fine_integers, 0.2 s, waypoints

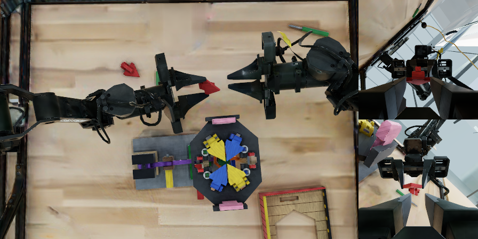R 121 -97 154, -6 98 -17, 74 15 65, 19. L 113 -31 130, 22 -97 -1, 73 16 66, 37. Camera 3 -4 870, 5 3 -100, 0 -100 -3
12112,-9699,15368,-7850,-18856,-15531,1938,11311,-3149,12971,13767,8196,-4837,3739

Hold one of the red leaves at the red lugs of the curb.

12141,-9921,15475,-7827,-18880,-15535,1952,11304,-3162,12995,13774,8194,-4842,0
